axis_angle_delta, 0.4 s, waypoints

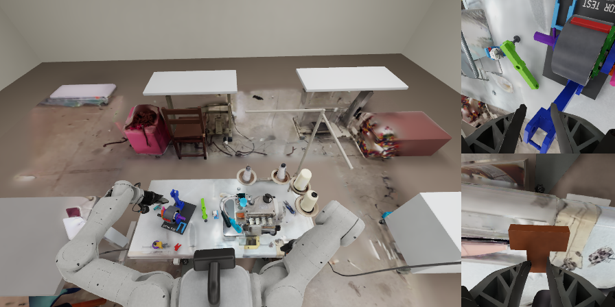R 230 -375 51, 32 5 -95, -8 100 2, 19. L 459 306 219, 20 -58 -79, 17 81 -56, 29. Camera -71 -56 1216, 66 -2 -75, -5 -100 -2

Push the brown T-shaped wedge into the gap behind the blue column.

right position: -0.7 7.5 -0.1; rotation: 0.31 0.79 -0.52 6.2; gripper: 0.7
left position: -5.3 -3.3 3.5; rotation: 0.06 0.16 -0.98 12.0; gripper: 2.9
